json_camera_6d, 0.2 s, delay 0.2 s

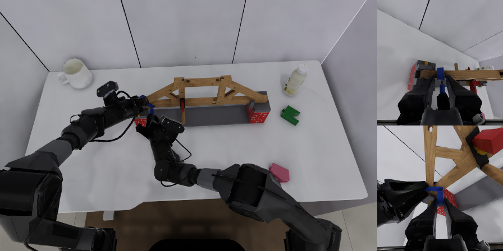R -122 -24 812, -31 -71 64, 71 28 65, 14. L -157 -75 800, 42 -32 85, 80 -30 -51, 26. Camera 834, -2 -44 -90
{"right": {"position": [-0.122, -0.024, 0.812], "rotation": [0.636, -0.650, -0.415, 0.708, 0.280, 0.648], "gripper": 0.014}, "left": {"position": [-0.157, -0.075, 0.800], "rotation": [-0.418, -0.899, -0.129, 0.803, -0.299, -0.515], "gripper": 0.026}}

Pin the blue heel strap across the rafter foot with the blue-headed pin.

{"right": {"position": [-0.122, -0.024, 0.812], "rotation": [0.636, -0.650, -0.415, 0.709, 0.280, 0.648], "gripper": 0.000}, "left": {"position": [-0.162, -0.073, 0.783], "rotation": [-0.428, -0.893, -0.139, 0.796, -0.300, -0.525], "gripper": 0.027}}
